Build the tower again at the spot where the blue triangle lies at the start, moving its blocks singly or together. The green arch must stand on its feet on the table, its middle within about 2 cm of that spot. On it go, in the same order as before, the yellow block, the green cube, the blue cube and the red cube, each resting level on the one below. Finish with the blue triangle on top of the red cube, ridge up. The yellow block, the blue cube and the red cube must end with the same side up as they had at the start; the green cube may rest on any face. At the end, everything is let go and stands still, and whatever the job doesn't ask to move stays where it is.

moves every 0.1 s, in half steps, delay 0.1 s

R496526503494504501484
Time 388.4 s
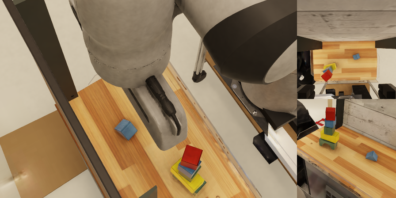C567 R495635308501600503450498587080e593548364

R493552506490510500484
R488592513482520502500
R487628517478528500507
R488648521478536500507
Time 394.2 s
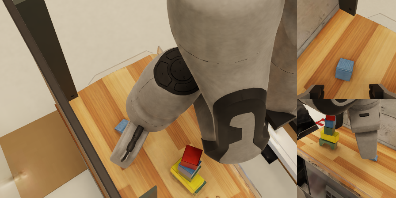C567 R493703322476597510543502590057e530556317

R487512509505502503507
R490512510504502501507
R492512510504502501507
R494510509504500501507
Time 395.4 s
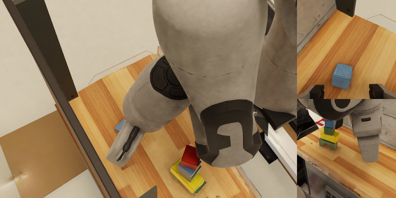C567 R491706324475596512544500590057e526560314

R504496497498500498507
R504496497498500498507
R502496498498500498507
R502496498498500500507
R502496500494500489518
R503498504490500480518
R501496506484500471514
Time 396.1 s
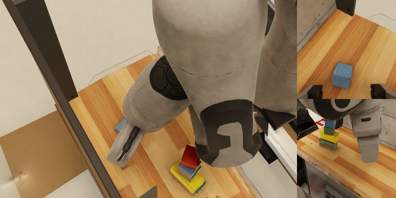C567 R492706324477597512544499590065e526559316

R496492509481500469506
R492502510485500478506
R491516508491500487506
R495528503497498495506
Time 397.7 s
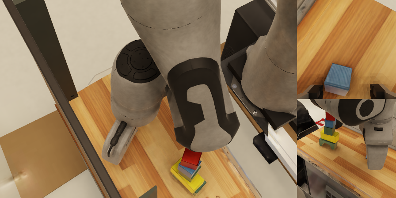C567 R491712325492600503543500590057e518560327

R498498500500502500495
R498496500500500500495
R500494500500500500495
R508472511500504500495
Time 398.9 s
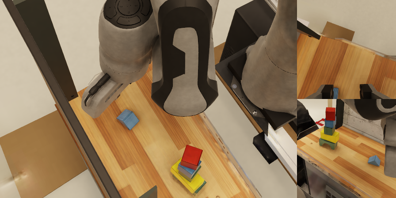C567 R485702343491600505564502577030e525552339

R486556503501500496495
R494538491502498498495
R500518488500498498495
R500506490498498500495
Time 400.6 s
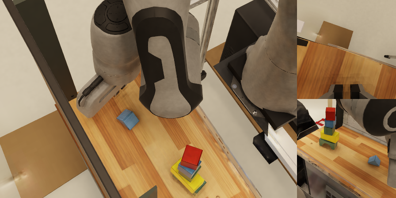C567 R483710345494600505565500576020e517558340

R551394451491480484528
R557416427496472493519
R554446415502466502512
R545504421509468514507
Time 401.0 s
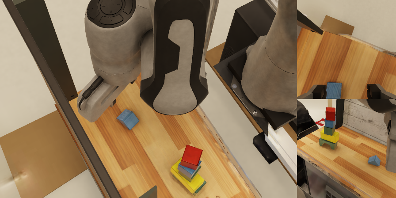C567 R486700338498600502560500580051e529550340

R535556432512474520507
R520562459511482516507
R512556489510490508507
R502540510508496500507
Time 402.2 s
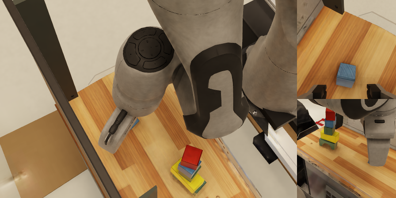C567 R491705328488599507549500587051e526555326

R502502498500498500507
R500500500500500500507
R500498500500500500507
R500498500500500500507
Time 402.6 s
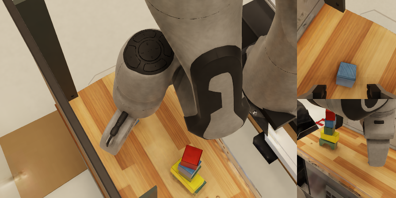C567 R491706328488599507548500588051e525556325

R500498500500500500507
R496512501500500500507
R495524503500498500507
R493534504500498500507
R491542506500500500507
R493538504500502498507
R494530501498502498507
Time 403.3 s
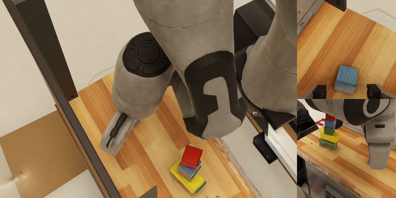C567 R490709329487599507546499589051e522558324

R497520496498502498507
R499510496496502501507
R499504494496502501495
R501502494496504501495
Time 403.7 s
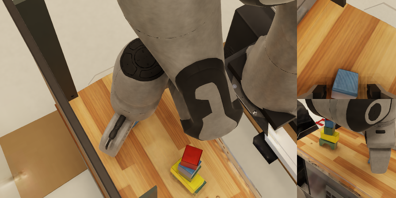C567 R489712329488599508546499589051e518562323

R501500496498504500495
R501500496498504500495
R500500498498502500495
R500500498498502500495
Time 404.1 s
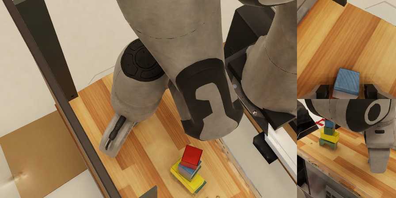C567 R490712329488599507546500589044e518562323

R500500500500502500495
R500500502500500500495
R500500500500500500495
R500500500500500500495
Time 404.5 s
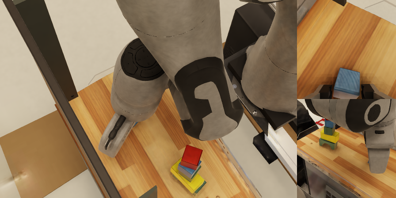C567 R489712329488599506547500588035e517562323

R500500500500500500495
R500500500500500500495
R500500500500500500495
R500500500500500500495
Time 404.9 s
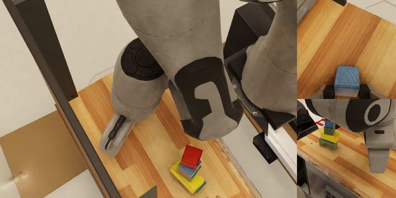C567 R489712329487599506547500588030e517562323

R500500500500500500495
R509480504500500500495
R516460507500500500508
R530438535498508498500
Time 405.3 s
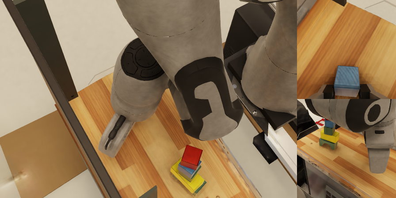C567 R489712329487599506547500588030e518561324

R543416563496516499500
R516440587498528498500
R481472598498536498500
R453506581500532498500
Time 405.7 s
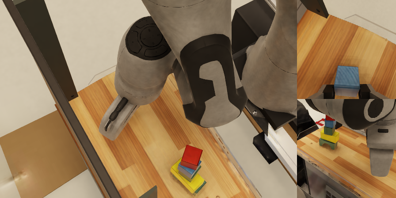C567 R491706337487599507556501583030e521557329

R437532564502526498500
R451534532501514496500
R471530510501506496500
R491522496
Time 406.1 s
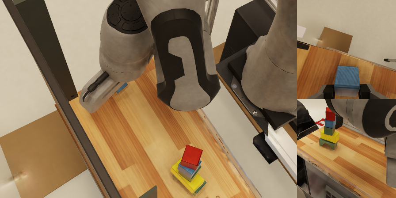C567 R483708347488599509566502575030e518558336

R500512492
R503504493
R501500496
hold
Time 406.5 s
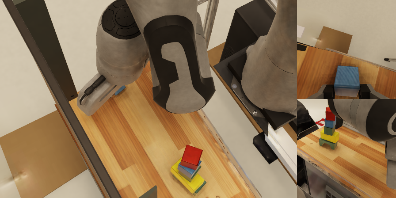C567 R483710347489599509567501575030e515560335

hold
hold
hold
hold
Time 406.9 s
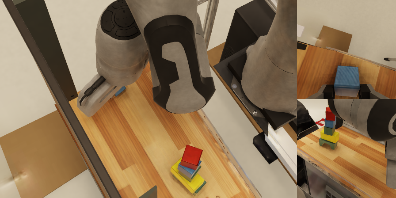C567 R483710346489599509566500575030e515560335

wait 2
R498504500
R496512501
R496514501
R498516502
R498514502
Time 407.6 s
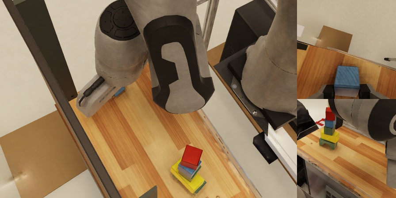C567 R482710346490599509566500575030e515560335

R498512502
R506488499502496500531
R513464495502492498531
R516436478498472492525
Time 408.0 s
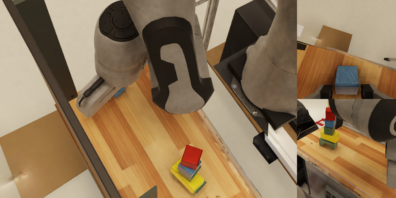C567 R483711346490599509566500575045e516560335

R521408463493452487506
R525390450489438486505
R528380447487432484505
R534382448487430486505
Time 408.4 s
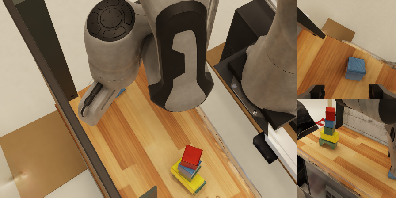C567 R483703341496600507549496587056e525553337

R538388447487428486505
R541398451487428488505
R543406448487428486505
R546412444485428487505
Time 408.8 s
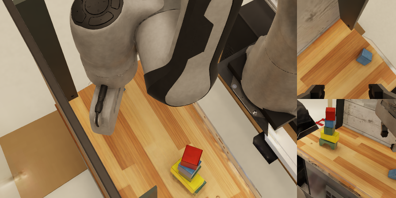C567 R485689333504600503515497599056e545544344

R549416439485428487505
R550418433485428489505
R551420430485428489505
R553424428486428491505
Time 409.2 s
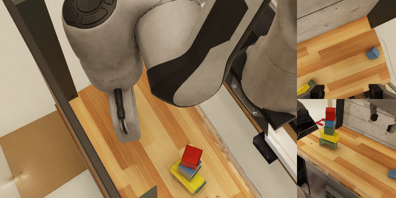C567 R491678325511599503479500598056e559541349

R555428428486428491505
R559434429486428491505
R565438430488426490505
R572450430490426492505
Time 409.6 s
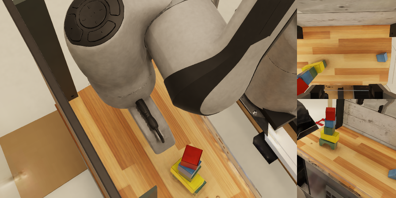C567 R497669316515599505446503584056e569541353

R575460430493426495505
R584482432498428498505
R591504435500426502505
R592540449503434505505
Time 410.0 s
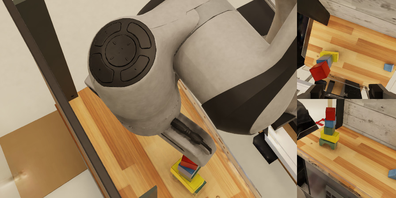C567 R506665306514598511421505561056e574542356

R588568462504440509505
R562560481502458508505
R536546495501474504505
R515526501500486500505
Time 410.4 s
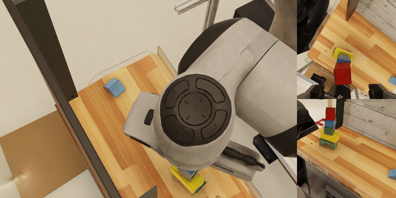C567 R517671299507598517408500539056e575542355

R502514500498492498505
R502510500498492498505
R502508500496492499505
R502508500498494498505
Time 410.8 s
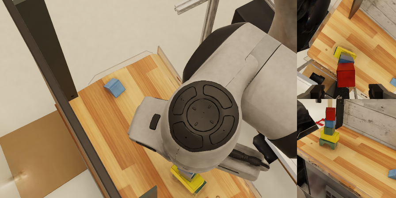C567 R518672299506598518407500536056e574542354

R502508502498496498505
R502506502500498498505
R502504502500500500505
R502500502500502500505
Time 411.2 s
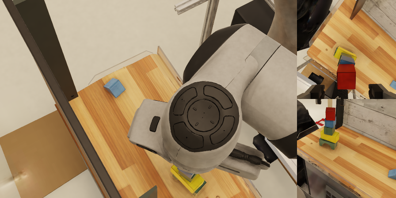C567 R518673299506598517406500533056e573542353

R500498500498502500505
R500498500498502500505
R500498500498502500505
R502498500500502500505
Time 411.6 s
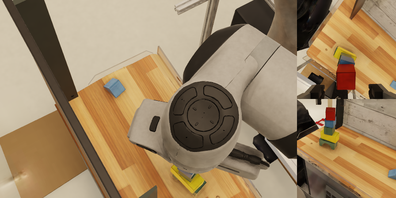C567 R518674300506598517406500534056e573542353

R504498499500500500505
R504498499500500500505
R502498500500502500505
R502498500500502498505
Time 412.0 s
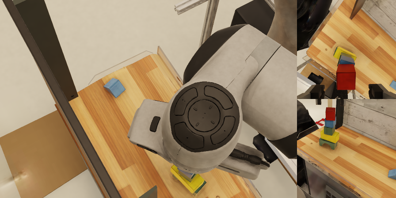C567 R518674299506598517406500533056e573542353

R502498500500502498505
R502516502500502500505
R502534502500504500505
R502546502500502500505
R502554502500502500505
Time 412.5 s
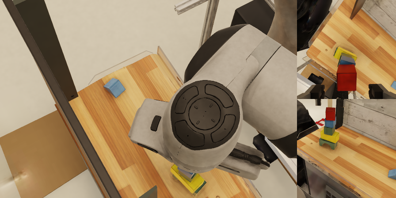C567 R518675300506599516406500534056e572541352

R500548498502502500505
R499538496502502500505
R497524496504502499505
R495514495504502499505
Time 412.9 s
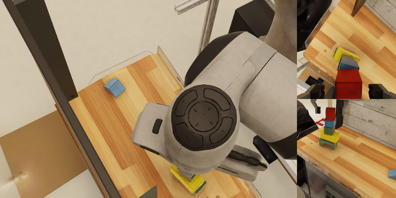C567 R519681300507599515406501534056e568541348

R495508495502502502495
R493504493502502502495
R493504493502502502495
R493504493502502502494
